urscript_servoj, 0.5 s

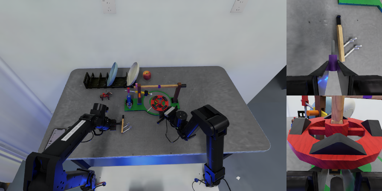R joints 23 118 33 78 -14 -7, 412 -81 66, 79 59 -14, 61 -79 8, 20. L joints -11 76 47 -38 12 -12, 278 204 78, 32 -29 -90, -9 -96 27, 15. Camera -106 49 832, 63 -3 -78, -4 -100 1
servoj([0.4027, 2.0615, 0.5811, 1.3558, -0.2365, -0.1160]) # right
rq_move(199) # right
servoj([-0.1991, 1.3220, 0.8238, -0.6681, 0.2039, -0.2025]) # left
rq_move(214) # left

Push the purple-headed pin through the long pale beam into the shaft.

servoj([0.4302, 2.1199, 0.6334, 1.3945, -0.0996, -0.0931]) # right
rq_move(255) # right
servoj([-0.1362, 1.4950, 1.0767, -0.8081, 0.3707, -0.5162]) # left
rq_move(255) # left
